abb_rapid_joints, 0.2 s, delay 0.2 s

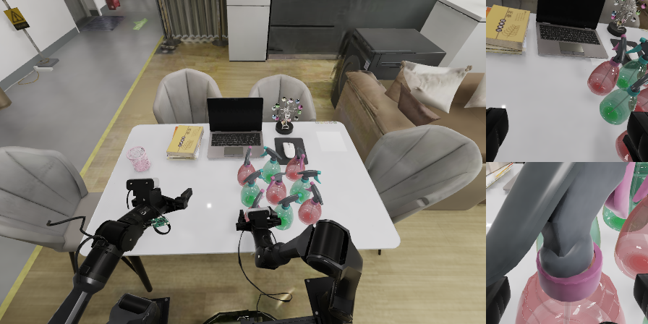R joints 61 105 -34 68 -62 -19, 306 -69 87, 93 7 -36, 8 -100 1, 89. L joints -20 55 -51 -1 34 -16, 269 192 296, 82 -29 -49, -21 -95 21, 89. Camera -115 0 864, 66 -3 -75, -5 -100 0
T_ROB_R: MoveAbsJ [61.2,105.4,-34.2,67.8,-62.4,-18.9], vmax, fine, tool0;
T_ROB_R: g_MoveTo 88.9;
T_ROB_L: MoveAbsJ [-19.5,54.5,-51.4,-1.1,34.2,-16.2], vmax, fine, tool0;
T_ROB_L: g_MoveTo 88.9;

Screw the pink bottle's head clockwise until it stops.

T_ROB_R: MoveAbsJ [67.3,94.9,-33.3,79.2,-62.1,-30.2], vmax, fine, tool0;
T_ROB_R: g_MoveTo 90.0;
T_ROB_L: g_MoveTo 90.0;
